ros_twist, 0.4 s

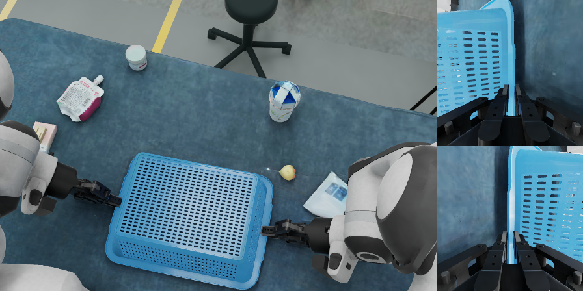R 284 -130 30, -1 83 -56, -1 56 83, 8. L 267 237 26, 3 -82 -57, -2 57 -82, 8. Camera 18 -76 1033, 40 10 -91, 24 -97 0

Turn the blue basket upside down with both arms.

right_twist: {linear: {x: 0.000, y: 0.000, z: 0.001}, angular: {x: 0.00, y: 0.00, z: 0.00}}
right_gripper: {position: 0.000}
left_twist: {linear: {x: -0.001, y: 0.002, z: -0.004}, angular: {x: 0.01, y: 0.01, z: 0.00}}
left_gripper: {position: 0.000}
